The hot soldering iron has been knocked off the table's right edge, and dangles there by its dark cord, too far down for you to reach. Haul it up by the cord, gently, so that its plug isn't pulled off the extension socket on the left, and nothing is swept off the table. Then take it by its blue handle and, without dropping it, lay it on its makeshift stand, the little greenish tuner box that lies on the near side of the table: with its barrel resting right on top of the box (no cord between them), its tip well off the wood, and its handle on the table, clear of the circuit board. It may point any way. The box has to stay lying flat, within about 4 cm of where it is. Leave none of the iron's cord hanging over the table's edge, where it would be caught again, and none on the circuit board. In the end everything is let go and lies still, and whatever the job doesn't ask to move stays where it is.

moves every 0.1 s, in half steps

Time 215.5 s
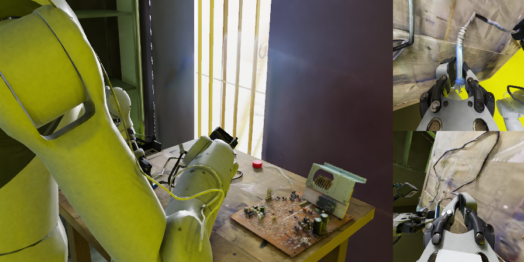C521 R497625486491558581578554469004e484586357 L464632476540589477580454462013e363586470

L498518499
L498516499e493498503
L498516499e494498506
L498516499
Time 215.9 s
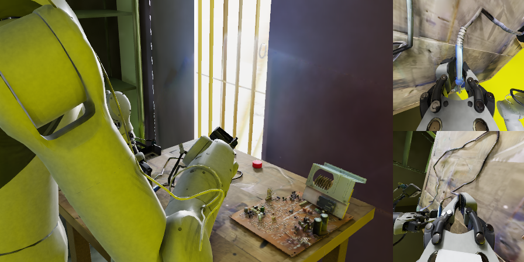C521 R497625486491558581578554469004e484586357 L465635476540588476580454462013e363586470

L497512501
L497508501
L497506501
L497506501
L496506500
L497506501
L497506501
L497504501
L497504501
L500500500
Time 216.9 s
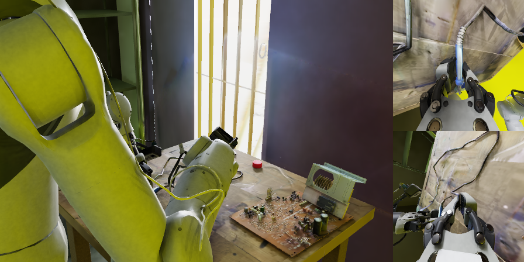C521 R497625486491558581578554469004e484586357 L465635476540589476580454462013e363586470

hold
hold
hold
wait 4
R500500500500502500540
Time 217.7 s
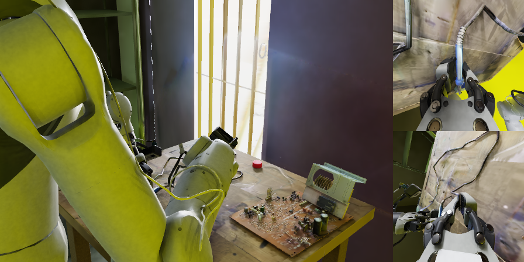C521 R497625486492558581578554469008e484586357 L465635476540589476580454462013e363586470

R500500500500502500540
R499500502502500501537
R499498502502500501518
R502498501500500500507
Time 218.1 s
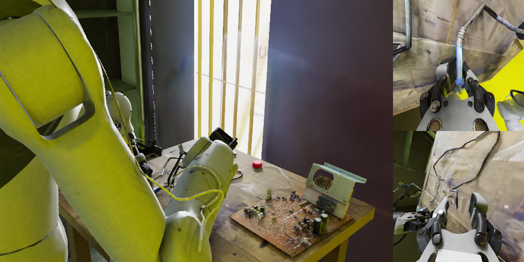C521 R497625485491558581578555469049e484586357 L465635476540589476580454462013e363586470

hold
hold
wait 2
R500494493
R501490487
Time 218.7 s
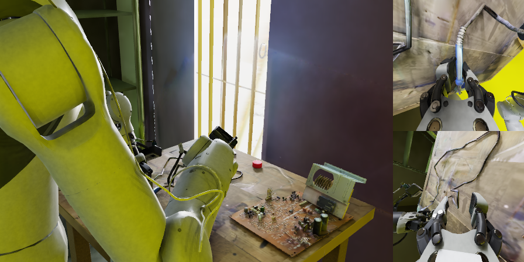C521 R497624485491557581578555470050e484586356 L465635476540589476580454462013e363586470

R504480467
R507472452
R513466442500502496500 L499496502498500499528
R518464438498502492500 L499492502498500499528
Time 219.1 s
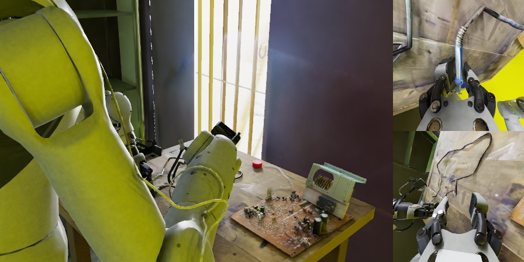C521 R498618476493557581579553469050e485585348 L465635476540588476580453462026e363586470

R517468444498502492500 L499492502500500500521
R523468449499502487500 L493496503502498501506
R528468445496502483500 L493494503
R533468445497502482500 L494492501e491494513
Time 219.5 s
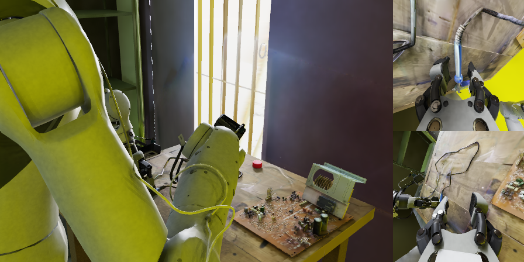C521 R503610466499559581583546468050e487581338 L464634476540589477581454462040e362586471

R535468446498502477500 L492482505e490492520
R538468444497504475500e501478451 L492474505
R535470449498504477500e498480456 L493472503
R532470449497504479500 L488460511501502498500
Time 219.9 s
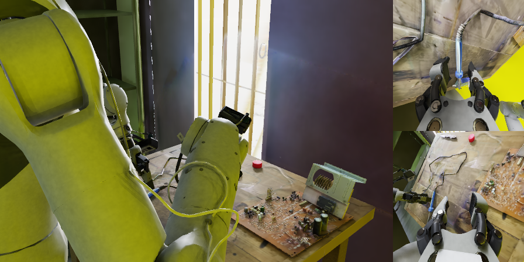C521 R509604457509559580588533466050e488578329 L462630478540589477581454462040e360584474

R536468447496504476500 L484444518504504498500
R533472452497502479500 L489446521505504496500
R528480461496502483500 L497444527512506493500
R525480464498502485500 L501438536520510491500e487472558
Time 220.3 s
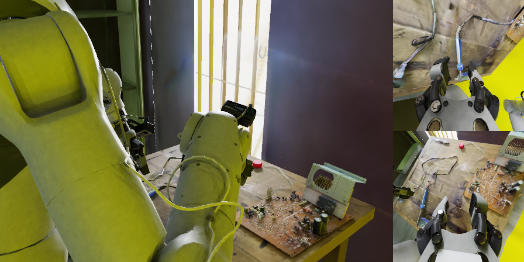C521 R516598447520558579591518463050e489571320 L459619483540590481578456456040e357581481

R521482471499502487500 L503442535520510491500e487468561
R514490478498500489500 L503448533520510491500
R510494485498500492500 L505452529519510493500
R508496488 L506454528516508494500
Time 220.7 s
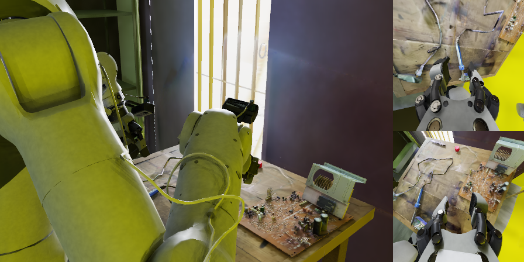C521 R519595443524557579592512463050e489568316 L459610490543590491573459445040e355575491

R504498493 L506468516510506495500
R500498496 L506474513509506494500e494476532
L504476512508506495500e492472535
L501478513509504496500
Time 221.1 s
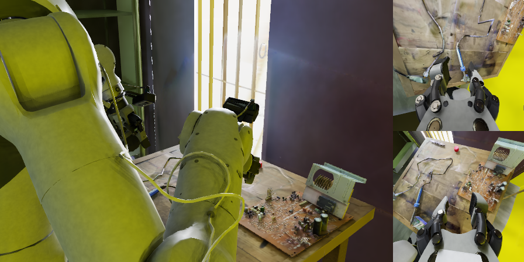C521 R519595443525557578592512463050e490567316 L460605493546589496570461440040e355571496

L505480508507504497500
L504484505505504496500
L504486505504502498500
L502486504504502498500e497482519
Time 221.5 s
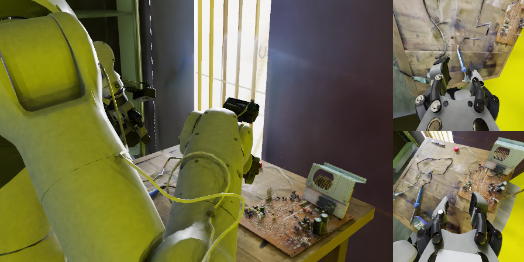C521 R519595443525557578592512463050e490567316 L460603495547588498568463437040e354570498

L504484505505504496500e496480521
L502486504504504498500
L503490499
L502494497
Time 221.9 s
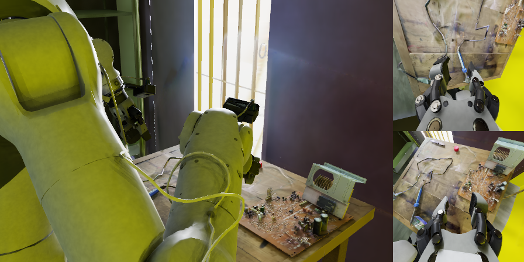C521 R519595443525557578592512463050e490567316 L460601496547588500567464435040e354567501

L500496496
L502496494
L500496496
L500496496
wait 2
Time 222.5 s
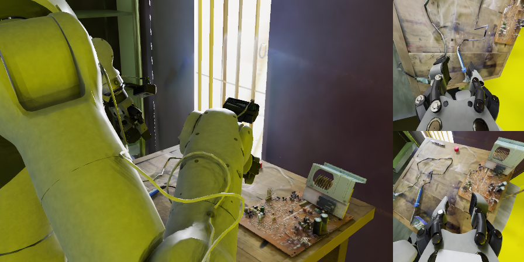C521 R519595443525557578592512463050e490567316 L460601496548588500567463435040e354567501

hold
hold
hold
hold
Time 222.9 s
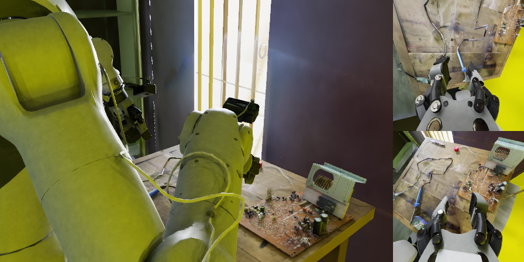C521 R519595443525557578592512463050e490567316 L460601496548588499567463435040e354567501

hold
hold
hold
hold
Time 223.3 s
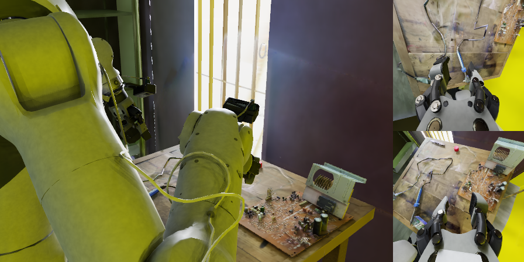C521 R519595443525557578592512463050e490567316 L460601496548588499567463435040e354567501

hold
hold
hold
hold
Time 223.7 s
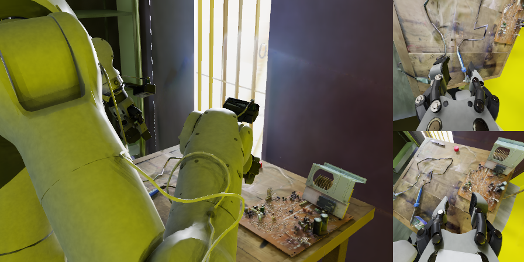C521 R519595443525557578592512463050e490567316 L460601496548588499567463435040e354567501

done
